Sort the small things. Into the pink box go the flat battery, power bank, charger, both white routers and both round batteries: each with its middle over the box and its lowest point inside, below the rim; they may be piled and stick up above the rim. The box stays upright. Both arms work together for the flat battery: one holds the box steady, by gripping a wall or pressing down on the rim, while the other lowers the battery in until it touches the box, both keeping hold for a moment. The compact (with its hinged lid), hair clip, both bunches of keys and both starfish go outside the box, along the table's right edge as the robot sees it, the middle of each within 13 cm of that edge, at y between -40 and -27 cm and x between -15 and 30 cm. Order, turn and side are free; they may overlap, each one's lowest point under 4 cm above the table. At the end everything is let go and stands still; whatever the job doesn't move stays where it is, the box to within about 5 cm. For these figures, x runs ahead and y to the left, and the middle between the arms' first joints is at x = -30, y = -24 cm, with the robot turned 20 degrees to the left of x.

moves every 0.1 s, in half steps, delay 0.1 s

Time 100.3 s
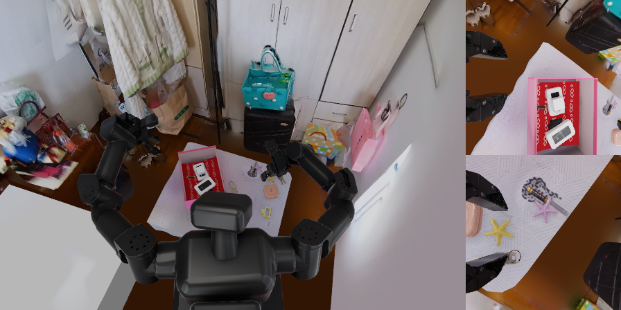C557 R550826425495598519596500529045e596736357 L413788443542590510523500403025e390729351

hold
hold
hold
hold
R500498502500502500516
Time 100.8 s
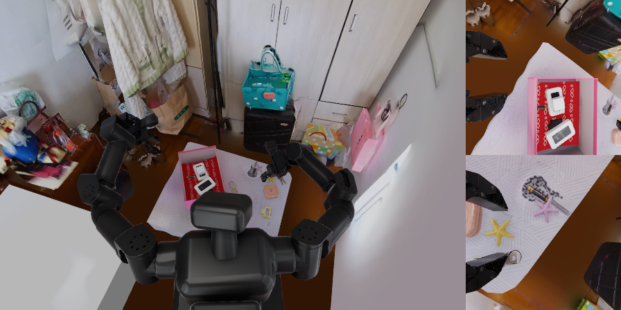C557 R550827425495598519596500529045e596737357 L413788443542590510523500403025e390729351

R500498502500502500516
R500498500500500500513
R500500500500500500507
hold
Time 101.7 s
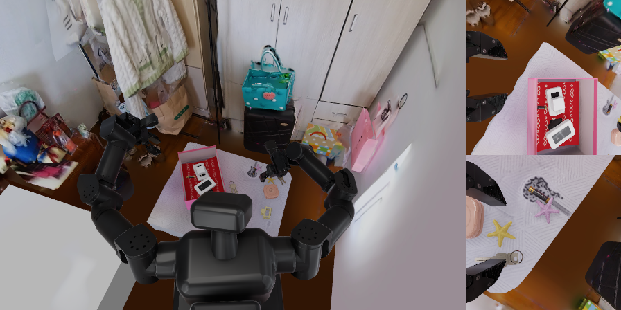C557 R550824424495598518596500529058e596735357 L413788443542590510523500403025e390729351

R495462512502468500500
R489470513502462500500
R485476515502462500500
R481482515500462500500
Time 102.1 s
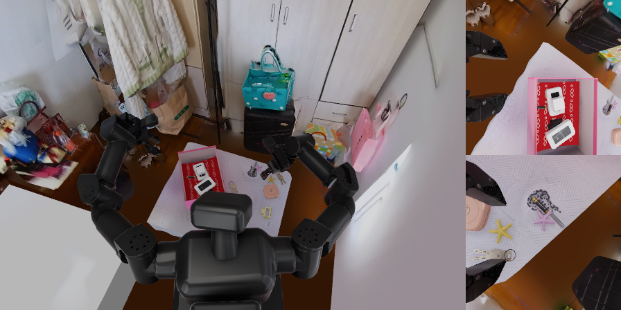C557 R548818427490598518585500552058e595730360 L413788443542590510523500403025e390729351

R481488517500462500500
R481492515500462500500
R483496515500462500500e491458518
R485498515500460498500e489462517
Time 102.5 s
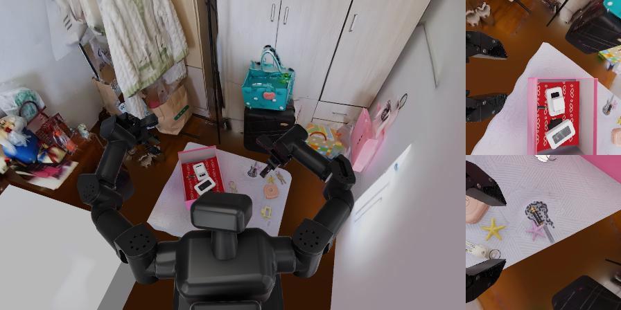C557 R543817430484598514567501574058e592725364 L413788443542590510523500403025e390729351

R491500516500460496500
R487502513500462498500
R487502515500462500500
R489502515500464500500
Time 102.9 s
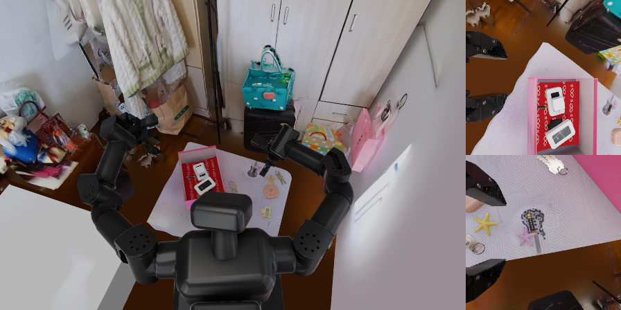C557 R540817433481598509543500590058e589720366 L413788443542590510523500403025e390729351

R491502518500464498500
R489502517500462498500
R489502519500464500500
R491506520500466500500
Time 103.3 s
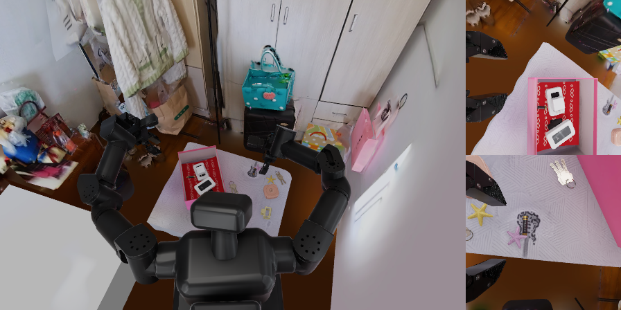C557 R537817436479598503516500599058e586718368 L413788443542590510523500403025e390729351

R493508518502470498500
R495508512502478498500
R498508508500484500500
R500510506500486500500
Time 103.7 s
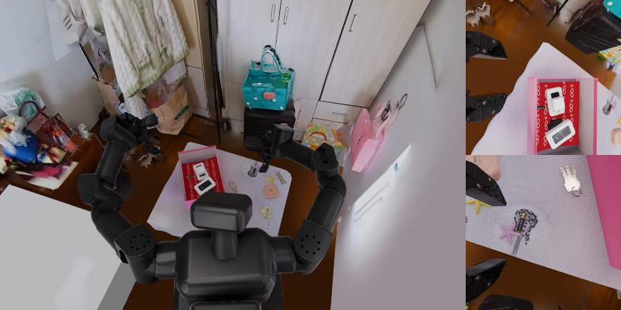C557 R535818439479598500498499600058e583719370 L413788443542590510523500403025e390729351

R502514502500486500500
R502514502500484500500e492520500
R502512502500486498500
R498506502498494500500
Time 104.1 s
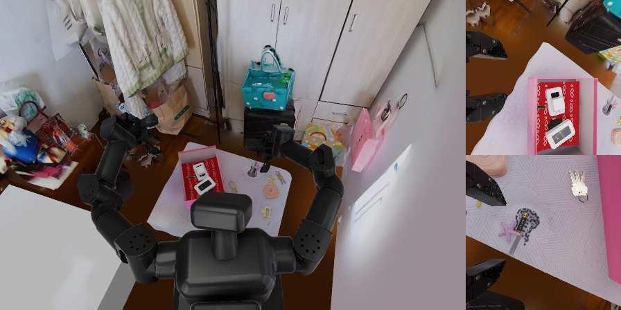C557 R535821439480598498487499599058e581721370 L413788443542590510523500403025e390729351

hold
hold
hold
hold
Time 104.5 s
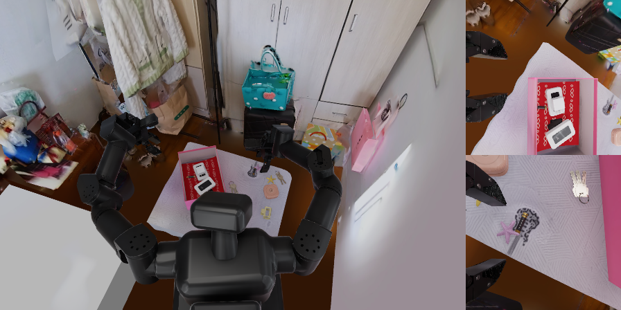C557 R535821439480598497486500599058e580722371 L413788443542590510523500403025e390729351

R496510500
R492518500
R492520500
R494516500
R498514500
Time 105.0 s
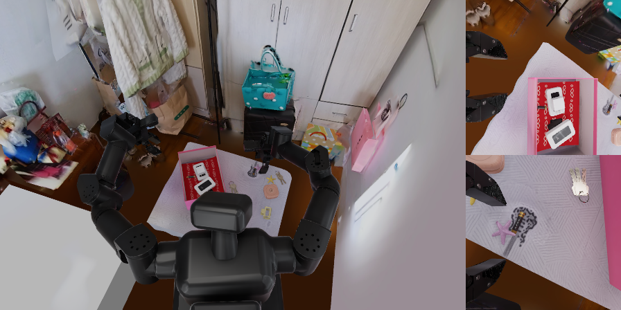C557 R533825439480598497486500599058e578724371 L413788443542590510523500403025e390729351

R498512500
R498512502
R496512502
R498510502
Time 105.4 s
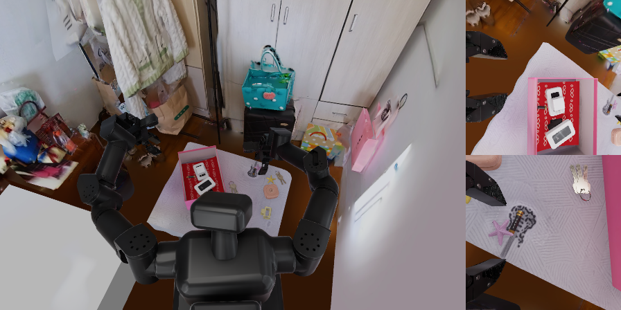C557 R533827439480598497486500599058e577725371 L413788443542590510523500403025e390729351

R500504502
hold
hold
hold
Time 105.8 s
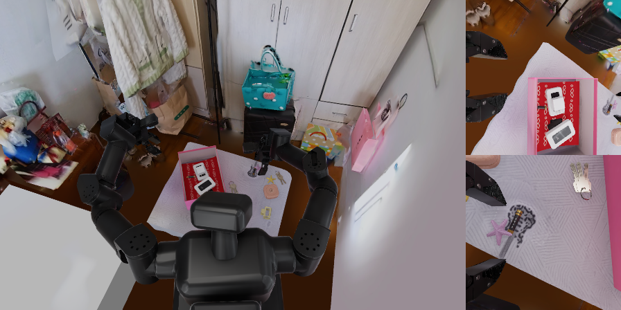C557 R533828439480598497486500599058e577726371 L413788443542590510523500403025e390729351

R500500500502500500460
R500500500502500500460
R500500498500500500460
R502502498500500500460
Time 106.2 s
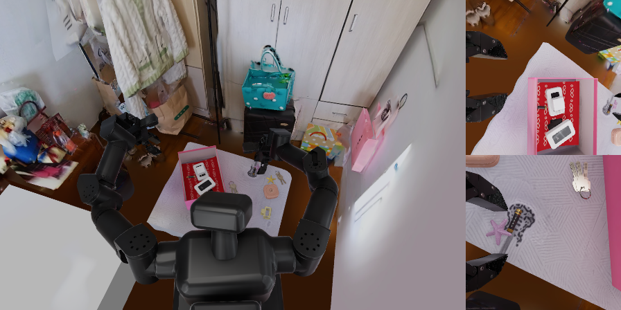C557 R532828440479598498486499599044e577726371 L413788443542590510523500403025e390729351

R502502498500500500460
R502502498498500500460
hold
hold
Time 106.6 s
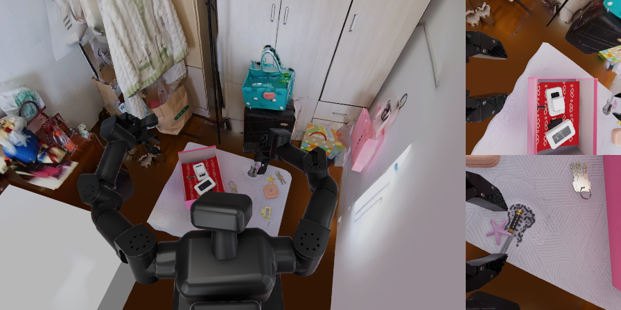C557 R533828440479598498486500599044e577726371 L413788443542590510523500403025e390729351

hold
hold
R500484496
R502466496
R518446493
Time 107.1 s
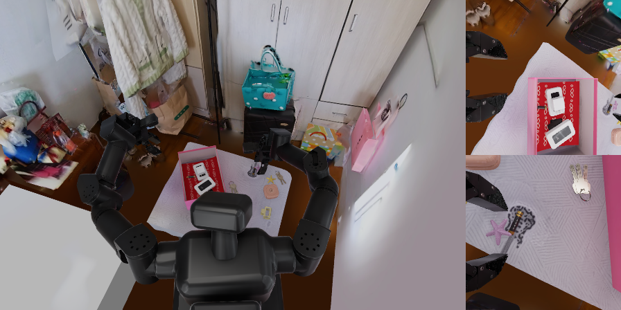C557 R533825439480598497486500599044e580724370 L413788443542590510523500403025e390729351

R533436488
R549454479
R558478473
R562492471
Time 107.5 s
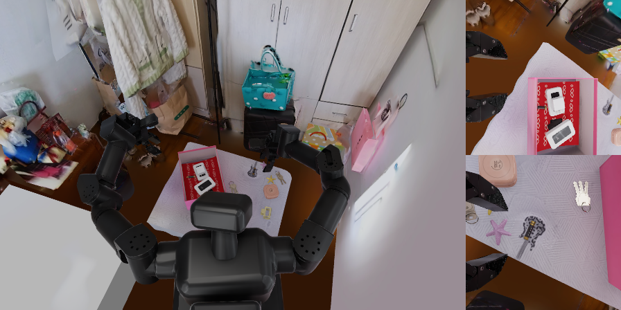C557 R543816435479598497487500599044e589718367 L413788443542590510523500403025e390729351

R551506477
R537516484e529514478
R531522486e521518481
R521518485
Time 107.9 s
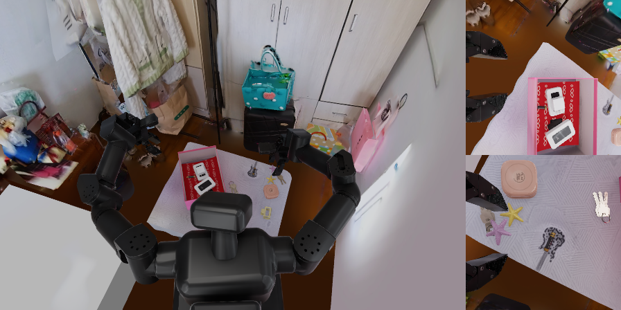C557 R552819431480598497486500599044e596719362 L413788443542590510523500403025e390729351

R510516495
R502518500
R500518500
R500516500
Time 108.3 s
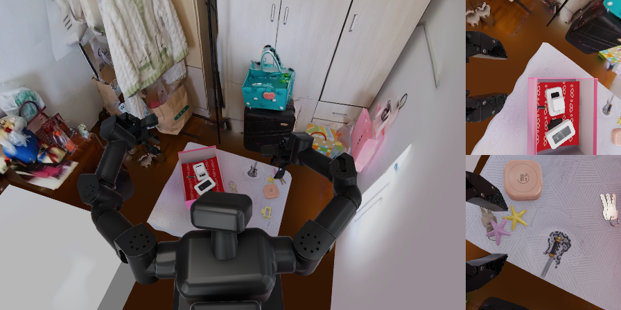C557 R553822430479598497486500599044e597721361 L413788443542590510523500403025e390729351

R502514500
R502514500
R502512502
R502512500
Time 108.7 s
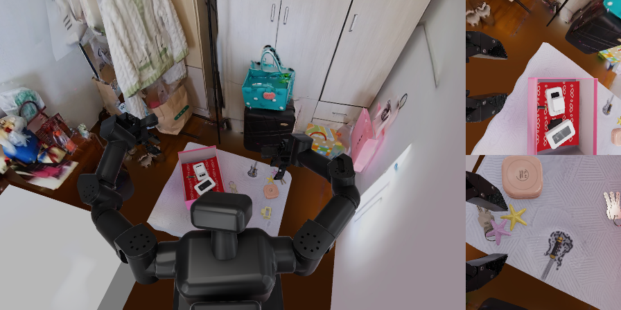C557 R553825430479598497486500599044e596722362 L413788443542590510523500403025e390729351

R502506500
hold
hold
hold
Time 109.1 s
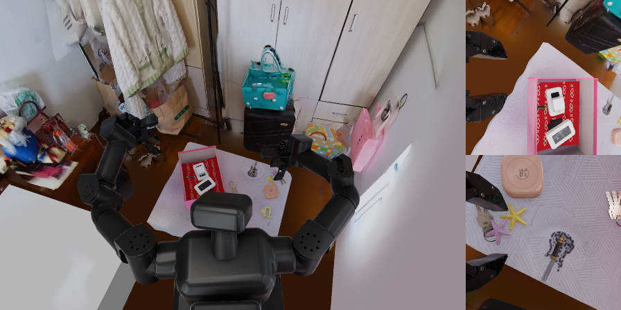C557 R553826430479598497486500599044e596723362 L413788443542590510523500403025e390729351

R500500502500502498515
R500498502500502498515
R498498500500500500513
R498498500502500500507
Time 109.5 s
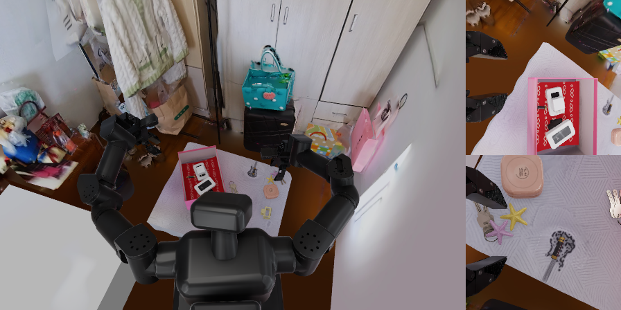C557 R553826430480598497487500599055e595723362 L413788443542590510523500403025e390729351

hold
hold
hold
hold
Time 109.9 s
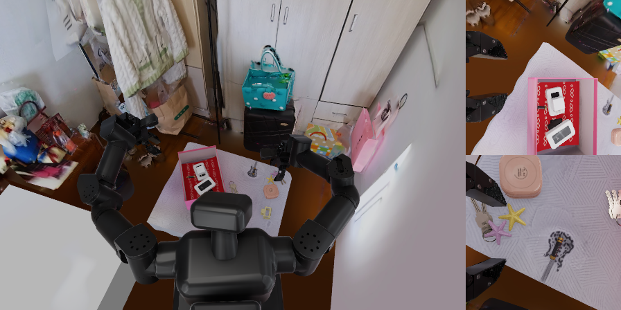C557 R553826430480598498487500599057e596722362 L413788443542590510523500403025e390729351

hold
R502482502
R502466502
R478458505500510508500
R454458505497520514500
R439466509499526516500
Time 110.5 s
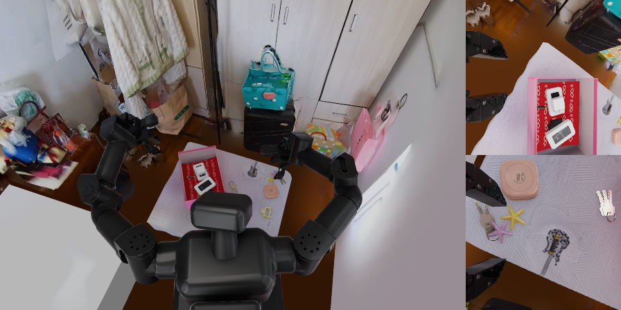C557 R550819430476597498495501600057e597720361 L413788443542590510523500403025e390729351

R437476512501528516500
R458490504499514510500
R464494502500512508500
R462494504502518508500
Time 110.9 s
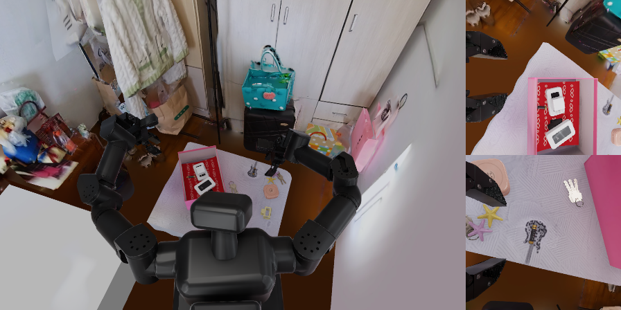C557 R541816433468595503510500599057e596720362 L413788443542590510523500403025e390729351

R458492504501516510500
R470494500500508508500e498518498
R480502501500508506500e496520498
R478508501500508506500
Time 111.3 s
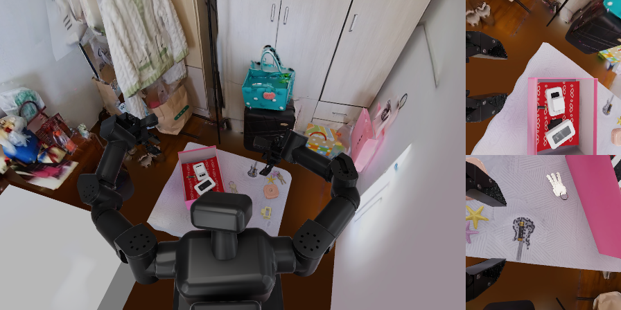C557 R535815434464593507519500598057e596722362 L413788443542590510523500403025e390729351

R480510499500506504500
R482508499500506504500
R486506499500506504500
R484506499500506504500
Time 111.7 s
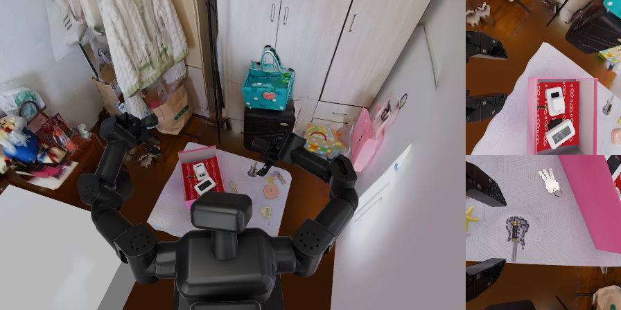C557 R533817434462592509524500597057e595724362 L413788443542590510523500403025e390729351

R484506501500506504500
R486506499
R492504500
hold
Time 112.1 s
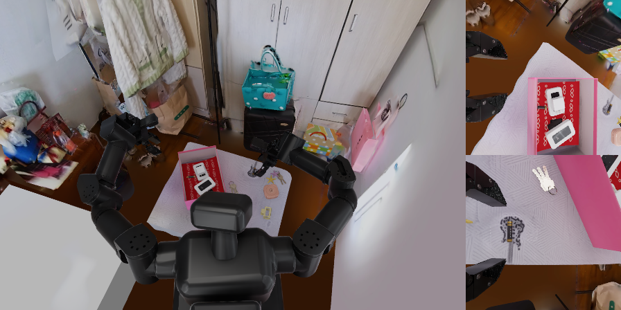C557 R530818434461592510526500597057e595726362 L413788443542590510523500403025e390729351

hold
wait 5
R492512500
R486524499500502502500
R488520497
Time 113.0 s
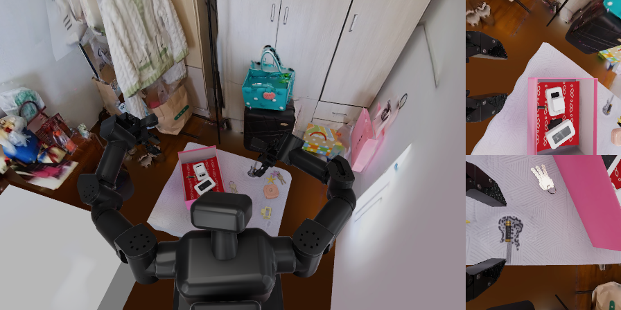C557 R529820434460591511527500596057e594727362 L413788443542590510523500403025e390729351

R494518500
R494516504
R494518502
R496514504
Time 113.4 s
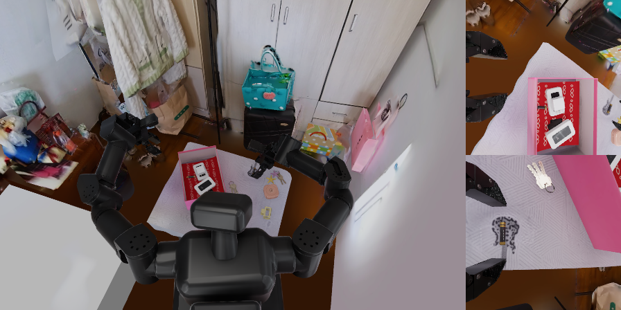C557 R527823434460591510527501596057e592729363 L413788443542590510523500403025e390729351

R498508502
R498508502
R498512502
R498514502
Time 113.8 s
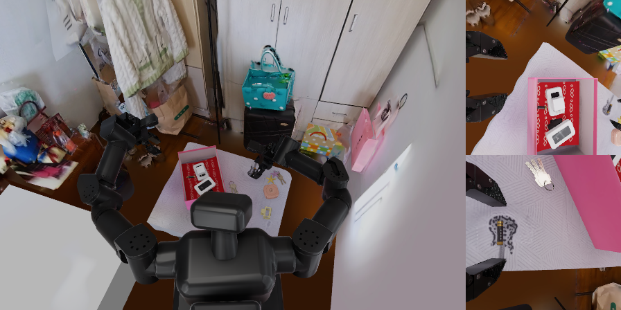C557 R526825434460591511527501596057e591730363 L413788443542590510523500403025e390729351

R498514502
R500508500
R502504500
hold
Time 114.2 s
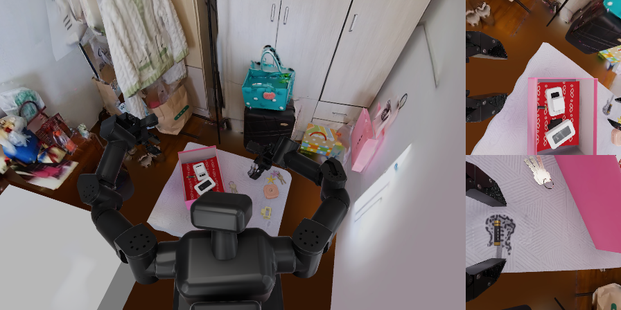C557 R525826435460591511527501596057e590731363 L413788443542590510523500403025e390729351

hold
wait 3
R500500500502502498460
R500500500502502500460
R498498496500500500460
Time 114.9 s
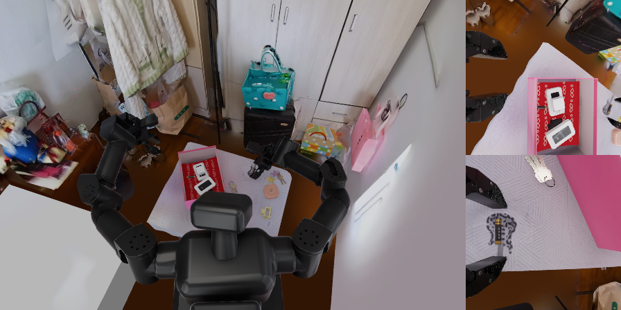C557 R526826435461591512528499596043e590731363 L413788443542590510523500403025e390729351

R502500498498500500460
R500500500498500500460
R500500500500500500460
R500480500
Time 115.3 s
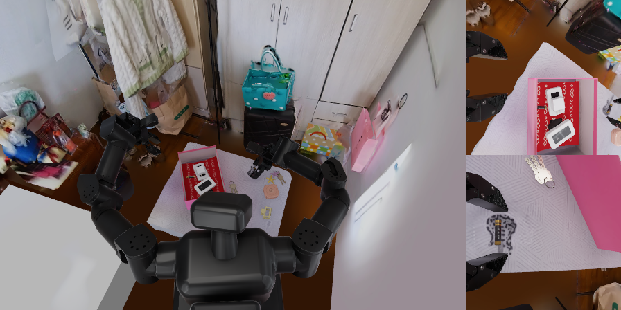C557 R526827435461591511528500596043e590730363 L413788443542590510523500403025e390729351

R502462500
R496434502502496500490
R486416499502492502490
R461406490502490504490
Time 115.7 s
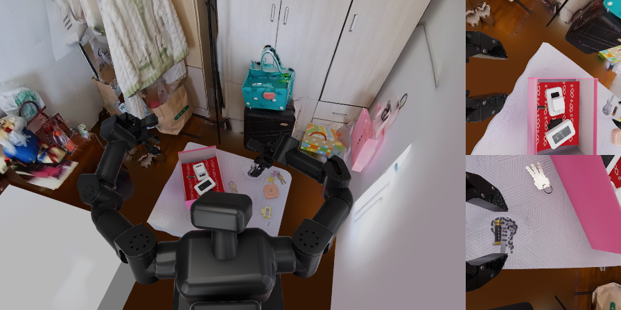C557 R525816434461591510525500597043e592726363 L413788443542590510523500403025e390729351

R445408481502488504490
R433432474502488504490e496488506
R435454476502490504490e488500507
R433466472502488504490
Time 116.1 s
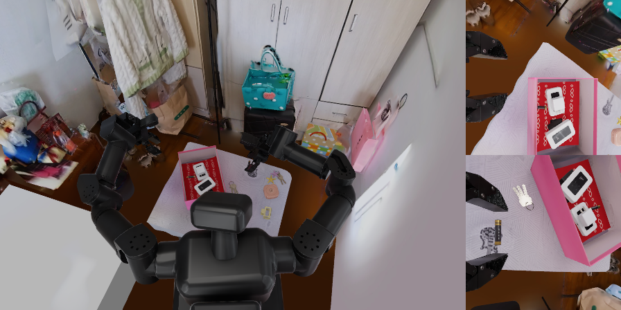C557 R514802430458590508518500598043e591721365 L413788443542590510523500403025e390729351

R434474470500488504490
R431478472500490504490
R431480474502490504490
R431482474502490504490
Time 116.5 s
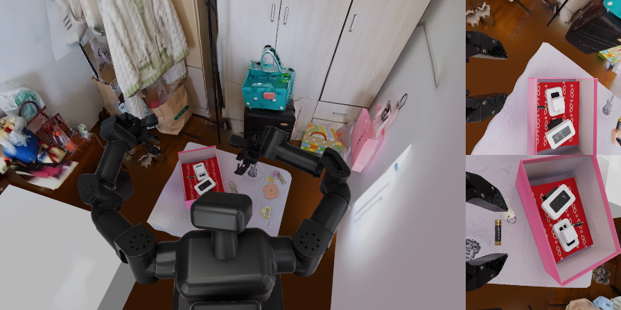C557 R501799424455589505511500599043e587722367 L413788443542590510523500403025e390729351

R431484472500490504490
R434486470500488504490
R433486472502488504490
R431486472502490504490e461516512
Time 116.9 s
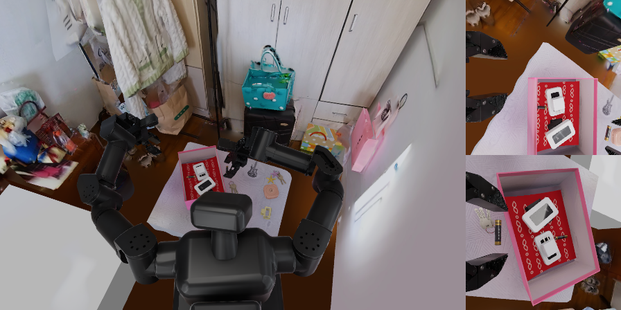C557 R487796418453588502503500600043e580723370 L413788443542590510523500403025e390729351

R431488472500490504490e459518512
R430496468498490504490
R431500472500490502490
R435502474500490502490
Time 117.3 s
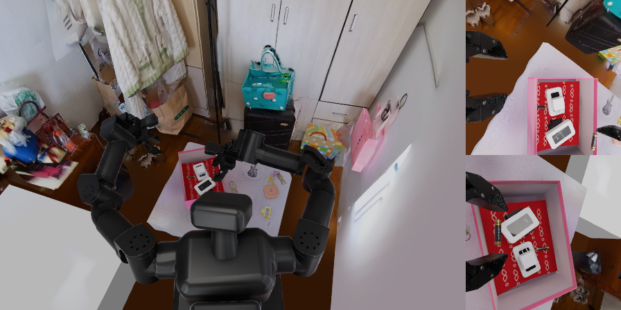C557 R473795412451587498495500600043e572725373 L413788443542590510523500403025e390729351

R437512476500490502490
R439522476500490502490
R439526474500490502490
R445536479500492504490e458532498
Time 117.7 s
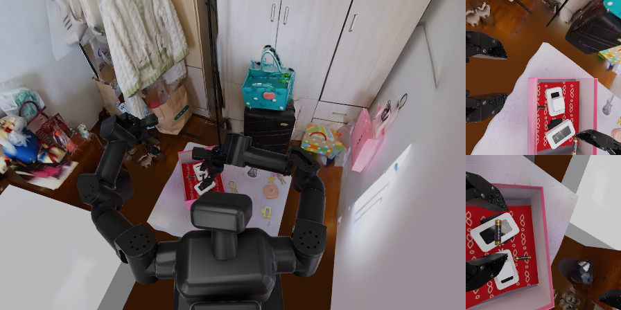C557 R460798407450586494488499599043e562728374 L413788443542590510523500403025e390729351

R449548481500492504490e458536494
R453552477496492502490
R463552484498492500490
R476550493
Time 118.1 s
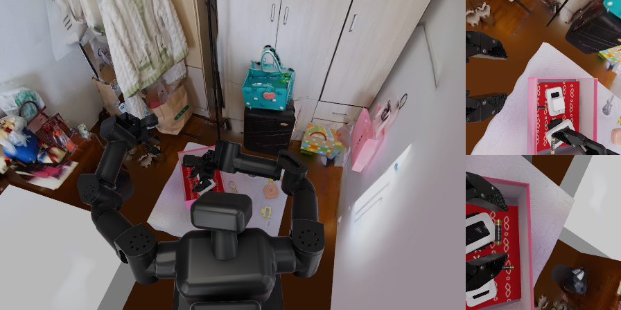C557 R450807403448585491481499598043e555733373 L413788443542590510523500403025e390729351

R486546495498496500490
R488536495
R494520498
R496516498
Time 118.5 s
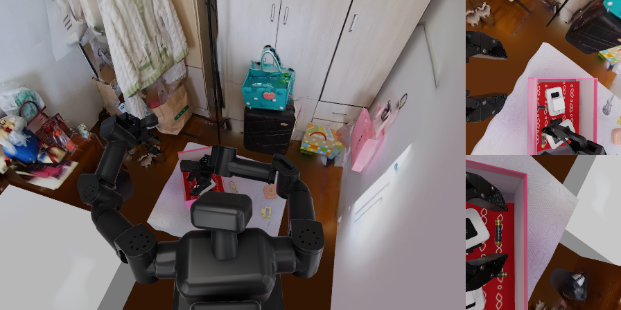C557 R448815402449585489480500598043e551737372 L413788443542590510523500403025e390729351

R494518500
R494520498
R496516498500498502490
R496514500
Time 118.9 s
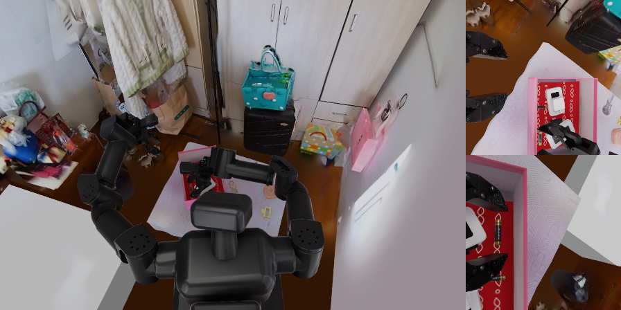C557 R446818402448585489479499598043e549738371 L413788443542590510523500403025e390729351

R498514498
R498514498
R496512498
R498508500
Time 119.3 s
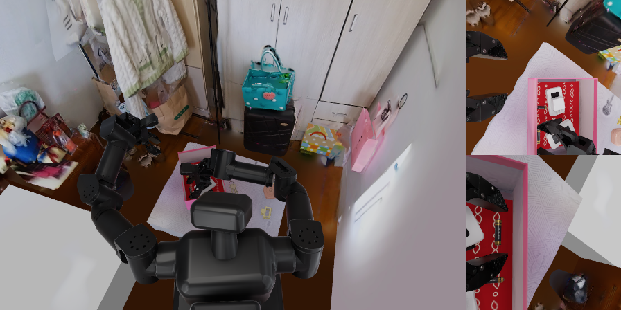C557 R446820402448585489479500598043e549739371 L413788443542590510523500403025e390729351

hold
hold
hold
R498498500500500500515
R500498500500500500515
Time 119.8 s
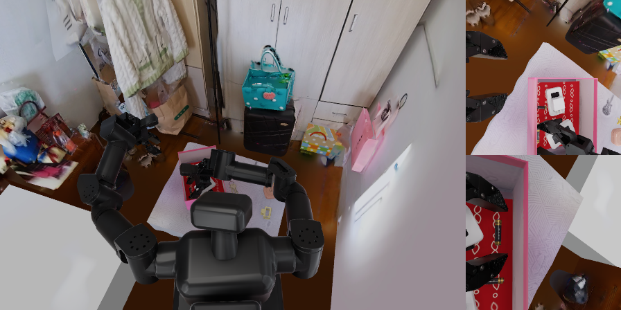C557 R446821402448585489479500598043e548740371 L413788443542590510523500403025e390729351

R500498500500500500513
R500498500500500500507
hold
hold
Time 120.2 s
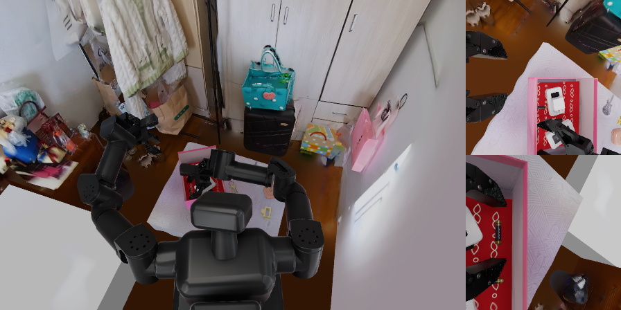C557 R445821402448585489479500598056e549739371 L413788443542590510523500403025e390729351

hold
R506480502500500500507
R512460503500500500507
R528434508502498496506
R540418508502496494500
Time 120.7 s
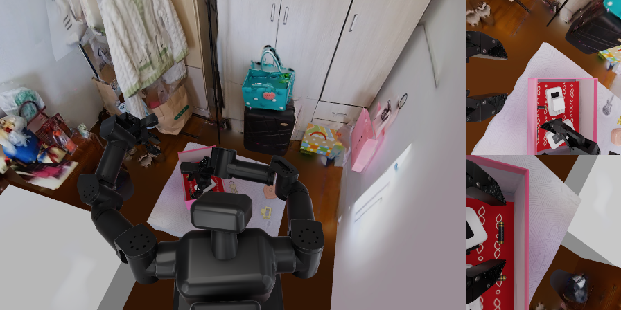C557 R449814402450586488478500598062e552735372 L413788443542590510523500403025e390729351

R563418516504494492500
R585430519505494490500
R583456517503496490500
R571476512503496490500
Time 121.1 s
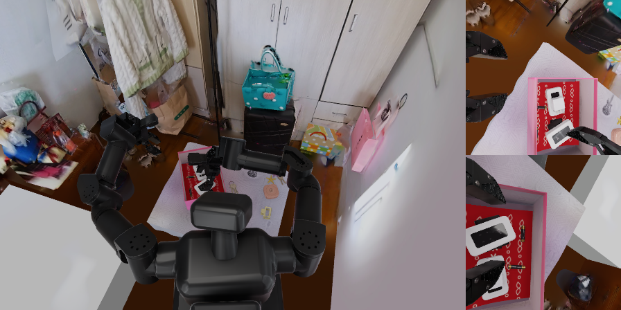C557 R464800406456589489475500597063e562726374 L413788443542590510523500403025e390729351

R570486508502494492500e544488495
R548490509502496494500e532498494
R544494507500498496500
R556498505502496494500
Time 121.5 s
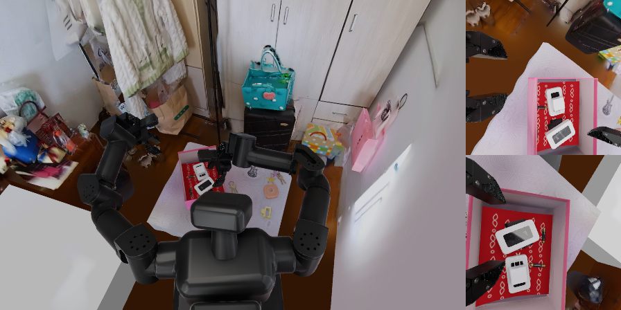C557 R475798407460591488472500596063e571723373 L413788443542590510523500403025e390729351

R575500516504498492500
R548498507500496494500
R544512507500496494500
R556524509502496494500
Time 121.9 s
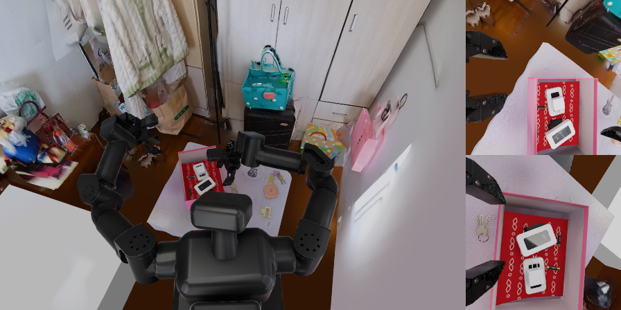C557 R486798409464593489469500595063e577721372 L413788443542590510523500403025e390729351

R571534512502498492500
R544522505500498494500
R528534502500496494500
R524548503502496494500
